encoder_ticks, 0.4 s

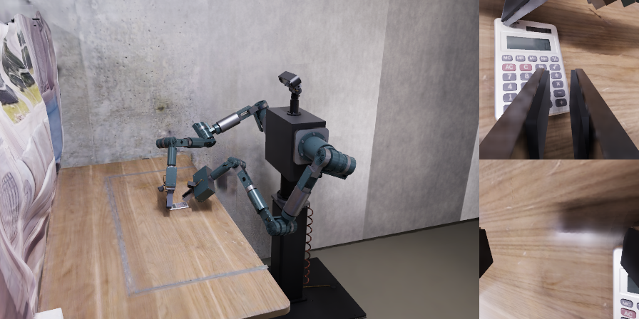R joints -22 96 44 -49 57 78 46, 648 54 43, 18 49 -85, -6 -86 -51, 80. L joints -112 -101 155 -106 16 87 -66, 564 -5 40, 68 -34 -65, -14 -93 34, 11. Torso joints 0. Base. Camera 851 1754 867, -28 -90 -34, -96 30 0
1793,3142,2552,1491,2698,2936,2568,80,774,897,3816,845,2234,3035,1302,11,0,0,0,2048

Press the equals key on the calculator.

1803,3142,2554,1492,2698,2952,2572,80,760,885,3816,828,2227,3073,1307,45,0,0,0,2048
